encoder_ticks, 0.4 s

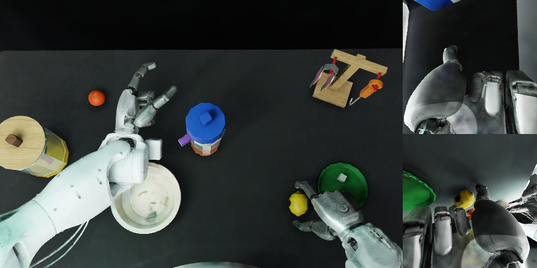R joints -34 -46 92 118 -139 3 -1, 283 -237 17, 15 30 -94, -99 12 -12, 79, tips -64 -46 200, -63 -140 201, -26 -72 102, -8 -80 92, 10 -87 83. L joints 63 -40 -2 81 0 -35 29, 568 89 153, 53 -84 8, 74 42 -53, 99, tips -59 43 194, -62 159 193, -23 77 100, -6 82 91, 13 89 80. Camera 243 18 951, 24 -1 -97, -3 -100 0
1661,1525,3097,3395,472,2082,2042,79,-64,-46,200,-63,-140,201,-26,-72,102,-8,-80,92,10,-87,83,2766,1595,2021,2964,2053,1650,2374,99,-59,43,194,-62,159,193,-23,77,100,-6,82,91,13,89,80

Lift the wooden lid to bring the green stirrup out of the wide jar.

1601,1463,3160,3468,538,2094,2000,82,-64,-46,200,-63,-140,201,-26,-72,102,-8,-80,92,10,-87,83,2766,1595,2021,2964,2053,1650,2374,99,-59,43,194,-62,159,193,-23,77,100,-6,82,91,13,89,80
